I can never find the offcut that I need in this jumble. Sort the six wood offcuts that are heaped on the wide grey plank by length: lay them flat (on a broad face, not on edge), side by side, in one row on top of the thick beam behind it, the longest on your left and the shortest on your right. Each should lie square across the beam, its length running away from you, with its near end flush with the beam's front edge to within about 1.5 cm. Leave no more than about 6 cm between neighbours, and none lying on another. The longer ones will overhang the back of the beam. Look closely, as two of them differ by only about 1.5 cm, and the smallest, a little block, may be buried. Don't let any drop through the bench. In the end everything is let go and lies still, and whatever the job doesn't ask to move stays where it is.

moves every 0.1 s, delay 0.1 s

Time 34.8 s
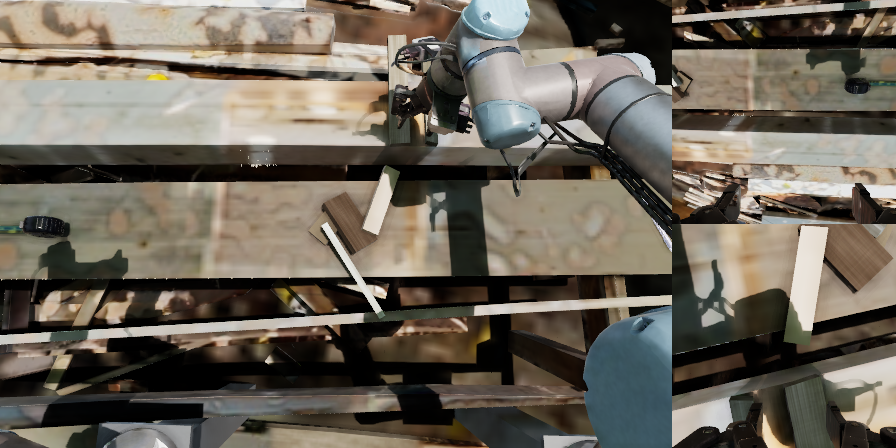C576 R530695336479598500406480527055 L398594283503588548400502501088

R464524403498513510500
R473517422498510508500
R483511447499507505500
R490506468499504503500
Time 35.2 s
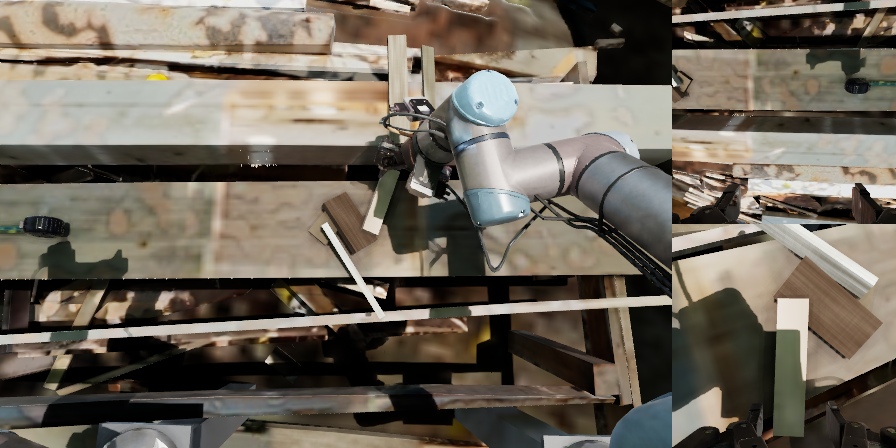C576 R523700317472596500410474536055 L398594283503588548400502501088

R494503483
R496501491
R498501496
R498500497
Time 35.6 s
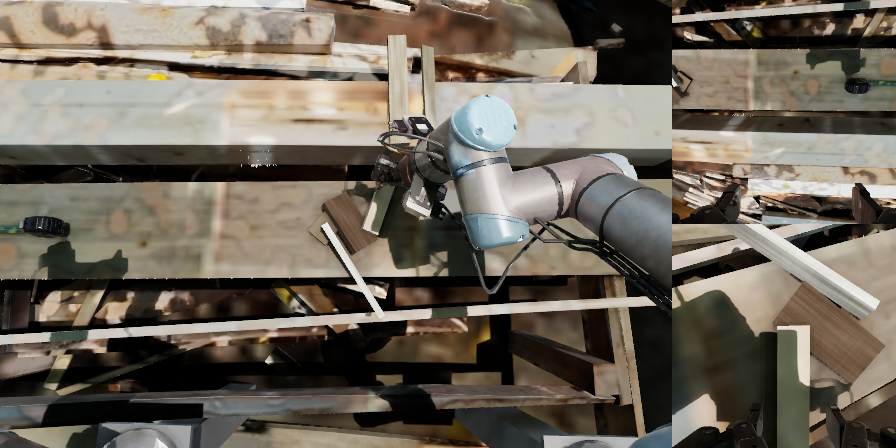C576 R522700314471596500411473537055 L398594283503588548400502501088

hold
hold
hold
hold
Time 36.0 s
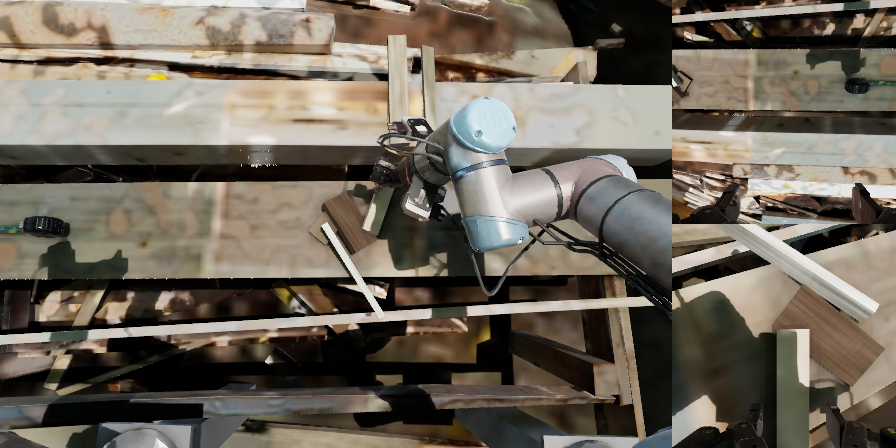C576 R522700314471596500411473537055 L398594283503588548400502501088

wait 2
R499506501
R497512501
R495517501
R494522501
R494524501
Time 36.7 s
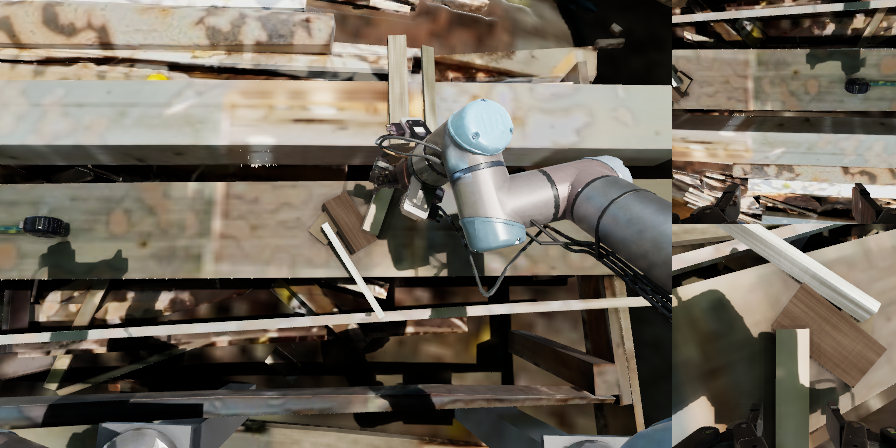C576 R521703314471596500411473537055 L398594283503588548400502501088

R494525501
R494522501
R495520501
R496517501
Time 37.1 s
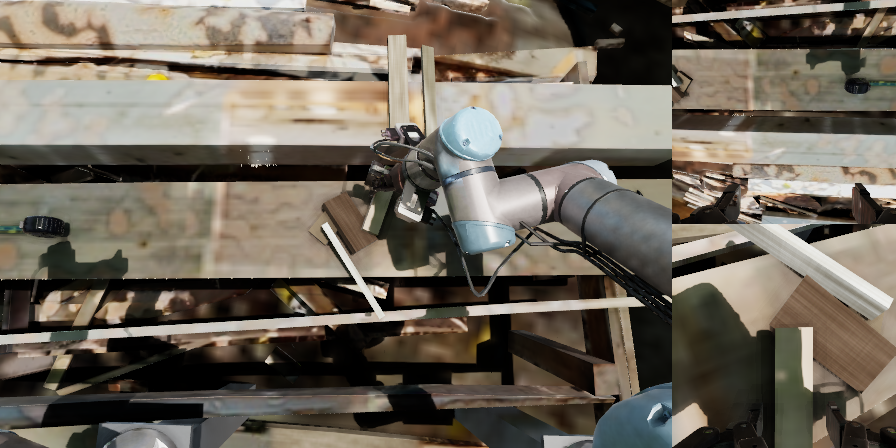C576 R519708314471596500411473537055 L398594283503588548400502501088

R497512501
R498509501
R499505501
R500503501
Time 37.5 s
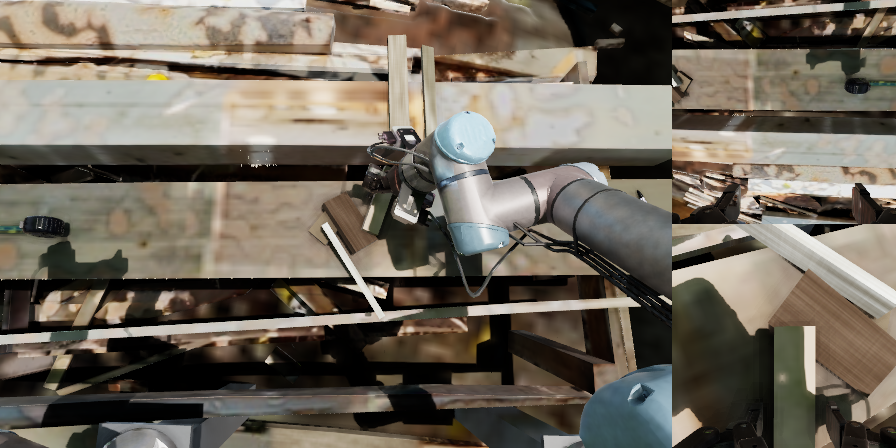C576 R519710314471596500411473537055 L398594283503588548400502501088

R500502500500500500460
R501501500500500500460
R501501500500500500460
hold
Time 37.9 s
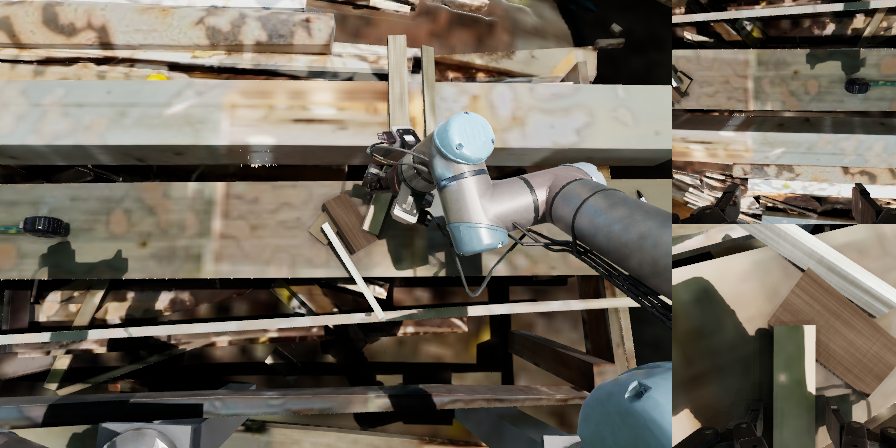C576 R518710314471596500411473537039 L398594283503588548400502501088

R501501500500500500460
R501501500500500500467
R500501500500500500467
R501501500500500500467
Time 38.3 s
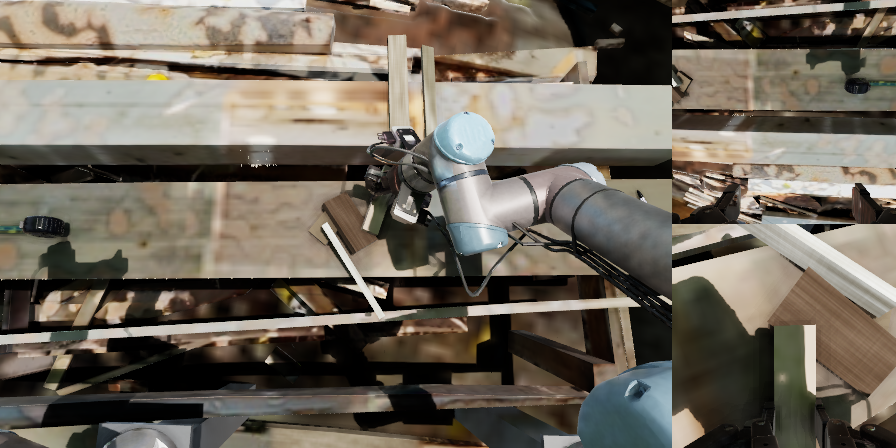C576 R518711314471596501411473537034 L398594283503588548400502501088

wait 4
R500497499
R500493499
R500480499
R500467499
R512451510501493496490
R523439519502486491490
